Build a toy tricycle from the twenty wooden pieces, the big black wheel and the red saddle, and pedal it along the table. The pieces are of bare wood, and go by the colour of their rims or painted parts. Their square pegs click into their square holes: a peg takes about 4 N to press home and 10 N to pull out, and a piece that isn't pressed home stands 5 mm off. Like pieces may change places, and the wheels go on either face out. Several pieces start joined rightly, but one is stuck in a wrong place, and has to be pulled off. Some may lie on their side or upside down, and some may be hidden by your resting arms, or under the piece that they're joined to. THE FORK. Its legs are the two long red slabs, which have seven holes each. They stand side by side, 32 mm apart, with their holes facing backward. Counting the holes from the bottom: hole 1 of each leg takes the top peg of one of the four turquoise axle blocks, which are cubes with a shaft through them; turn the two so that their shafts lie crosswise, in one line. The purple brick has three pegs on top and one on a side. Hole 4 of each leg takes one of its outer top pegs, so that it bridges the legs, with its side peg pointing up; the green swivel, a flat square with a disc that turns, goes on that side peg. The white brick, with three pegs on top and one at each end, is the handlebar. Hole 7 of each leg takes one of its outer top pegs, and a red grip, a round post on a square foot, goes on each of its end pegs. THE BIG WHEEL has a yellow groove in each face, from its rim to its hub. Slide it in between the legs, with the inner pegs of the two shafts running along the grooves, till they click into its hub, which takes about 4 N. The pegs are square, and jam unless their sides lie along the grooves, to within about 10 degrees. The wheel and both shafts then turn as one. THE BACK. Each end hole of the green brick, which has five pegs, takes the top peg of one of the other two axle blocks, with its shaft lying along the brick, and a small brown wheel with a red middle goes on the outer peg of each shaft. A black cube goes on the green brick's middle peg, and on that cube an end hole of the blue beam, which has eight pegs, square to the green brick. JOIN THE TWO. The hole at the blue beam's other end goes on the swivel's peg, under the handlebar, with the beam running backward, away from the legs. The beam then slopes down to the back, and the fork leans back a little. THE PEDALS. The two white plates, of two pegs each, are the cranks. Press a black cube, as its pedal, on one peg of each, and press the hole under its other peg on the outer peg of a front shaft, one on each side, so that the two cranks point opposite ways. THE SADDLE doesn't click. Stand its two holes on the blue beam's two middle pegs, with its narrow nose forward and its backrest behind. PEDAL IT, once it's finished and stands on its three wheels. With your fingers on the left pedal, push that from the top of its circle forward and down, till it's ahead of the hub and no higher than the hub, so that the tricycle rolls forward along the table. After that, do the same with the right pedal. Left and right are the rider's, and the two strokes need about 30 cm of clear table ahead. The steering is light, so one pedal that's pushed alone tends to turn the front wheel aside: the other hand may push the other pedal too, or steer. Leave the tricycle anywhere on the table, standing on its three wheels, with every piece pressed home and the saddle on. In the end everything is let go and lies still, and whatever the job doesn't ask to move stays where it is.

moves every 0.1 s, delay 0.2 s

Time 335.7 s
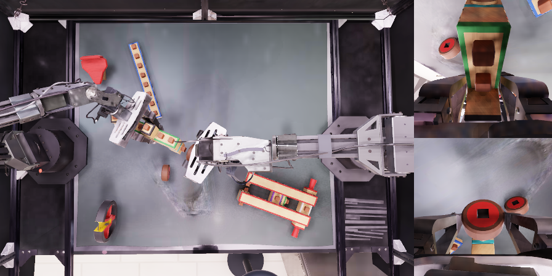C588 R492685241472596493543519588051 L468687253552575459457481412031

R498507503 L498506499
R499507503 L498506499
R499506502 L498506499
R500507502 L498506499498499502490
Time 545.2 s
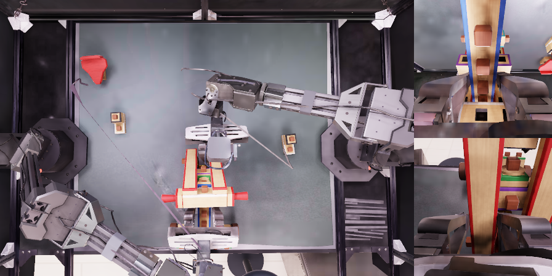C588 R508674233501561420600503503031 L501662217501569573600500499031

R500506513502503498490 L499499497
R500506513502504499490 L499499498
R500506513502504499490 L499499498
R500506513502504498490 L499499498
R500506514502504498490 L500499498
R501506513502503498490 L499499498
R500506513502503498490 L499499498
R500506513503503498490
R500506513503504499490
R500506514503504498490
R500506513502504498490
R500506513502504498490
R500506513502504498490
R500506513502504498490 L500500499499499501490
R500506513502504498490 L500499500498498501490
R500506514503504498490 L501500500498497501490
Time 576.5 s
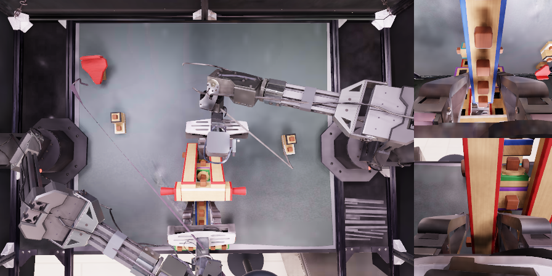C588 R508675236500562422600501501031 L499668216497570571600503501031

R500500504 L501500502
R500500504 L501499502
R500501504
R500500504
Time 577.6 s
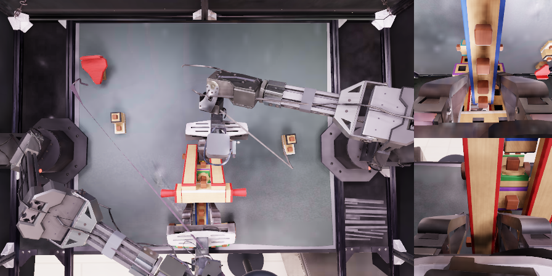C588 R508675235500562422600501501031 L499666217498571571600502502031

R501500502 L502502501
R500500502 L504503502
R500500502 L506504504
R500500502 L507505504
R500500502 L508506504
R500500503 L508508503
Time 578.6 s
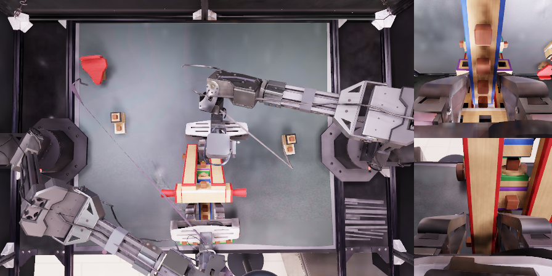C588 R508675235500562422600501501031 L501666220498571570600500502031

R500500502 L504510499
R500500502 L503510498
R500500502 L503509498
L503510498
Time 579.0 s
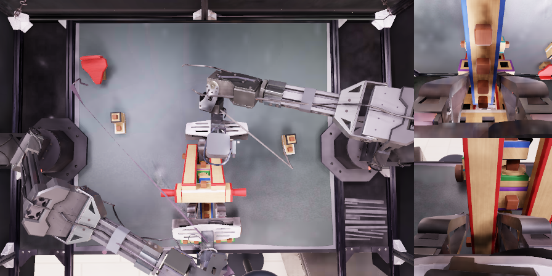C588 R508675235500562422600501501031 L502666220498571570600500502031

L503510498
L502510499
L503509499
L502510499
L502510499
L502510499
L502510499
L502509498
L502507499
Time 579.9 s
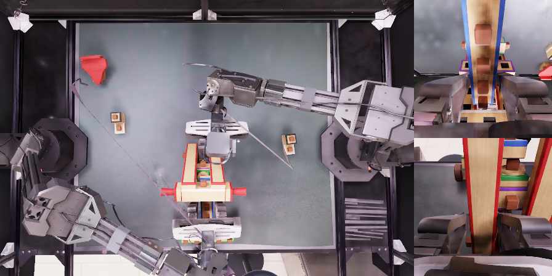C588 R508675236500562422600501501031 L502666220498571570600500502031

L501506499
L501506499
L501506499
L501506499
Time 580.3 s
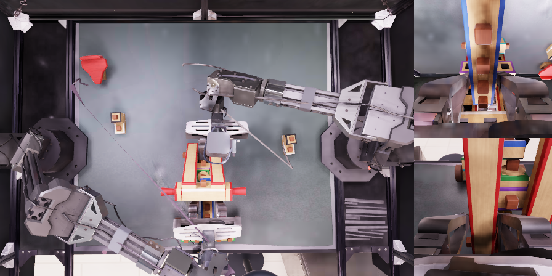C588 R508675236500562422600501501031 L502667220498571571600500502031

L501506499
L500506498
L501506499
L500506499
L500506499
L501505499
L499504499
L496504499
L495502498
L494502498
L492501497
L491499497
L490499496
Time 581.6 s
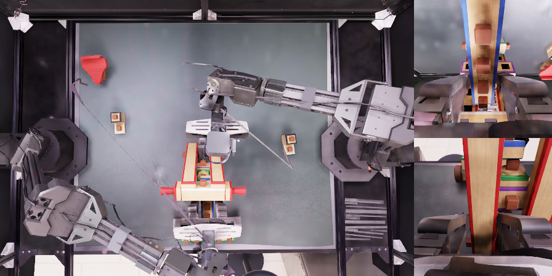C588 R508675236500562422600501500031 L502667220498571571600500502031

L490497496
L492497496
L494498495
L495498495
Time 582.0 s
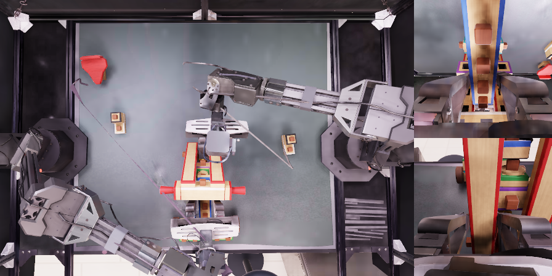C588 R508675236499562421600501500031 L501666221498570571600501503031

L495498495
L495498495
L495498495
L495498496
L495498495
L495498496
L496498496
L495498496
L495498496
L496498496
L496498496
L496498496
L496498496
L496498496
L496498496
L497498496
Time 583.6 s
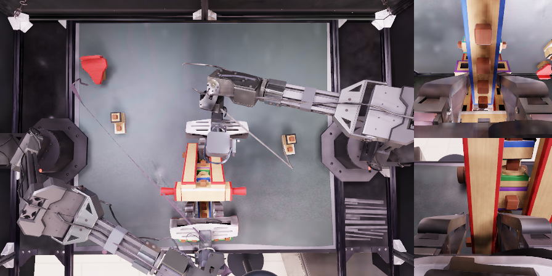C588 R508675236500562422600501501031 L500666221497570571600501503031

L498499497
L498498498
L498497499
L498498498
L499498498
L499498498
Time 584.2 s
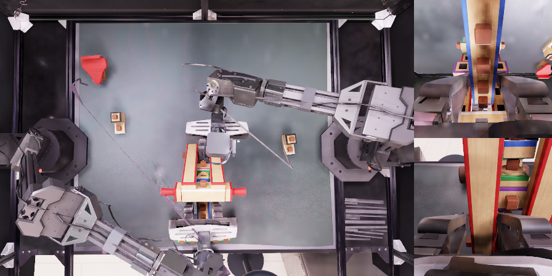C588 R508675236500562422600501501031 L499666220497570571600502502031

L499497498
L499496497
L500496497
L500495496
L501495495
L501495495
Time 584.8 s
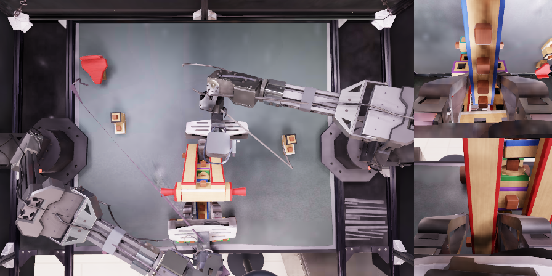C588 R508675236500562422600501501031 L499666220496570571600502503031

L502496496
L502497497
L502498498
L503499498
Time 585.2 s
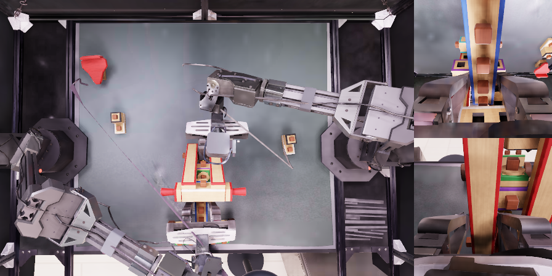C588 R508675236500562422600501501031 L498665219497571571600502502031

L502499498
L503499498
L502500498
L502500498
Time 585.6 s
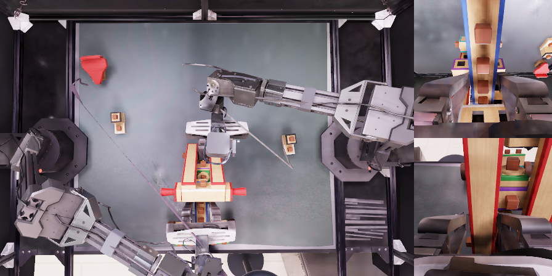C588 R508675236500562422600501501031 L498664218497571571600502502031

L503500499
L503501499
L502500498
L503501499
L503500499
L503500499
L502500498
L502500498
L503500499
L503501499
L502500498
L503500498
L502500499
L502500498
L503500499
L503500498
L502500498
L503500499
L502500498
R500500501500499500490 L502500499
R499501502500497499490 L503501501
R498501503500496498490 L502502501
R498502503500496498490 L502502502
R498505503500496497490 L501502503501501499490
R498506502499496496490 L502501504
R498506502499496496490 L501499505
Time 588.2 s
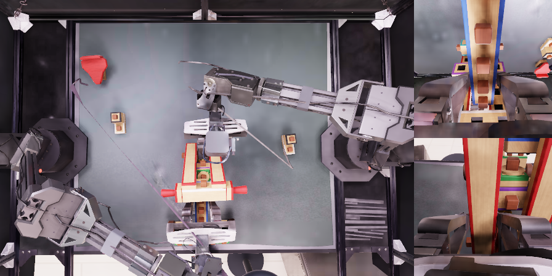C588 R507674237503563422600501505031 L498665219497571571600503502031

R499507502499496496490 L502498505
R498506501500496496490 L501498505
R498506501500496496490 L501498506500500498490
R498505501499495497490 L501498506
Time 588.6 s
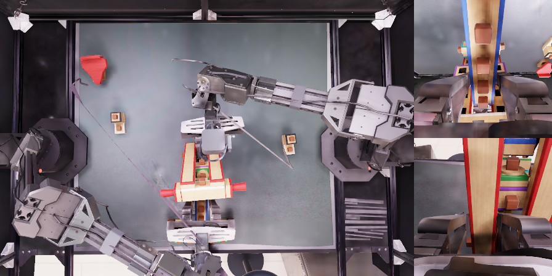C588 R507674238508562422600499509031 L499666219498570571600503500031

R498506500499495497490 L501499506
R498506500500495497490 L501499507
R499506499500495496490 L501499508501499498490
R499506498499496497490 L501499507
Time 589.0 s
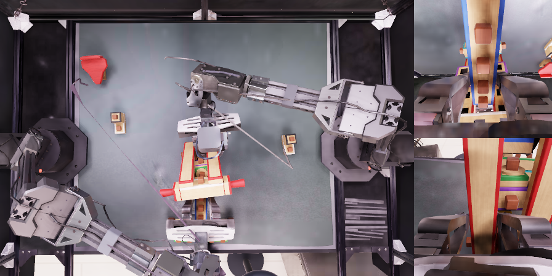C588 R506674239513562423599496514031 L499666220500570571600502499031

R499505497499498498490 L501499506
R500505497 L501499505
R500505496 L502500506
R500505497 L502500505
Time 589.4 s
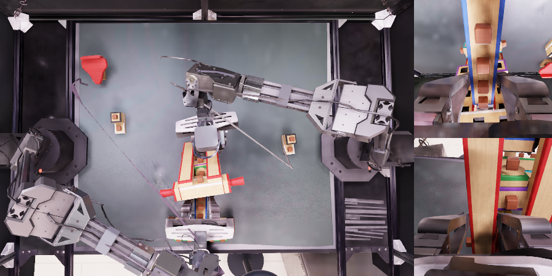C588 R506675239517562423598495517031 L498666220500570571600501499031

R500505497 L502499505
R500505497 L502499505
R500505496 L502500505
R500505497 L502500505
R500505497 L501500505
R500504497 L501500505
R500505497 L502500504
R500505497 L502499504
R500504497 L502500504
R500502497 L502500504
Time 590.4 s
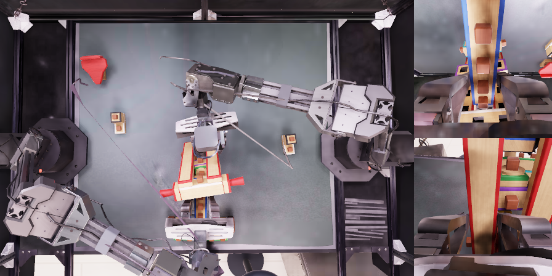C588 R506675239517562423598494517031 L498666220500570571600501499031

R500501498 L502500504
L502500504
L502499504
L502499504
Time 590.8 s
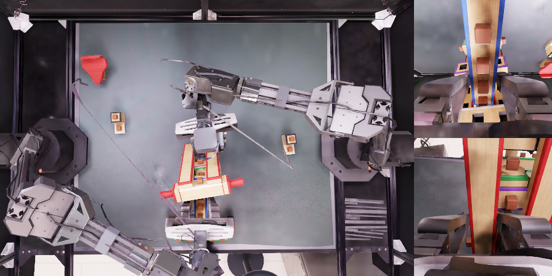C588 R506676239518561423598493518031 L498666220500570571600501499031

L502500504
L502500503
L502500504
L502500504
L502499504
L502499504
L502500503
L502500501
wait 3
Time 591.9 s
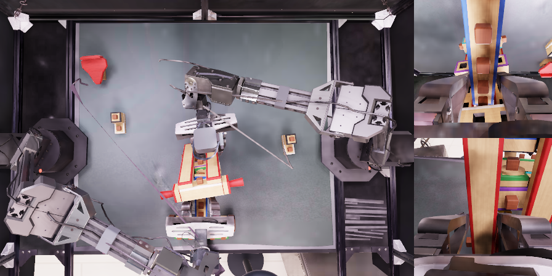C588 R506676238518561423598493518031 L499666221500570572600501500031

L501501500501500500490
L501501500503500500490
L501501500505500500490
L501502499505501500490
L501504498506501501490
L500505497506501501490
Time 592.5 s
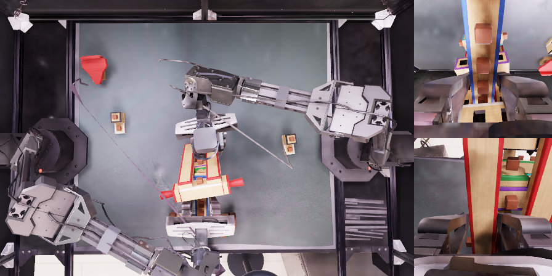C588 R506676238518561423598493518031 L499665222500568573600500500031

L501506497506501501490
L500505497506501501490
L500506497506501502490
L500506497506501502490
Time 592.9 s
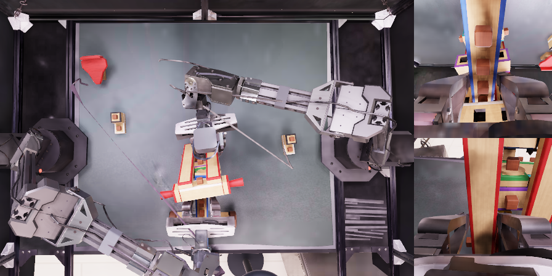C588 R506676238518561423598493518031 L499664223500563578600500500031

L500506497504501502490
L500506497
L500506497
L500506497
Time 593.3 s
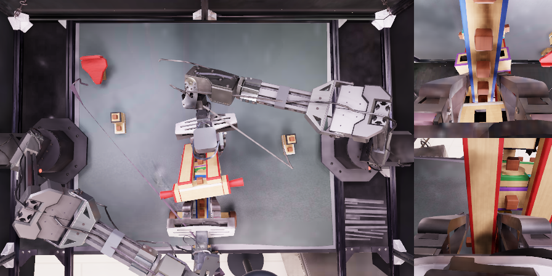C588 R506676238518561423598493518031 L499664223500559581600500500031

L500506496
L500506496
L500506496
L500506497
L500505496
L500506496
L500506497
L500506496
L499506497
L500506497
L500505497
L499506496
L500506497
L499506496
L499506497
L499506496
L500506497
L499506496
L499506496
L499506496
L499506497
L499507497499501502490
L500508497
L499509496497501501490
L499509497497501501490
L498509498496500502490
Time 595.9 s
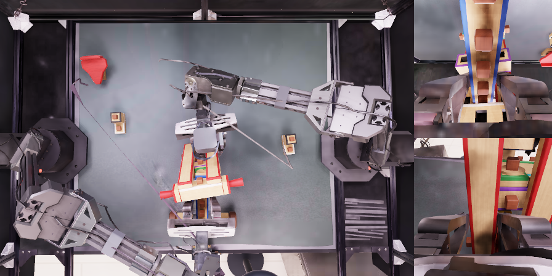C588 R506676239518561423598494518031 L499665223500559580600500500031

L498507498496500501490
L497505500
L498503501
L498502501
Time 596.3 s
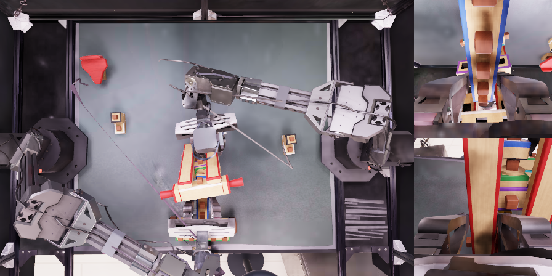C588 R506676239518561423598493518031 L499667221500563578600500500031

L498501501
L498502501
L498501501
L498501501
L498501501
L498501501
L498501501
L498502501
L498501501
